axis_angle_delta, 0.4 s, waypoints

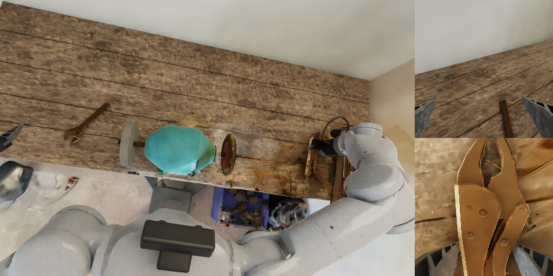R 378 -545 18, 0 0 -100, -16 -99 0, 46. L 249 499 195, 83 -48 -28, -50 -87 1, 83. Camera 146 28 848, 23 -12 -97, 16 -97 16

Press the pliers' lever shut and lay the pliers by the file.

right position: 0.1 0.1 -0.4; rotation: -0.08 -0.03 1.00 0.3; gripper: 0.2
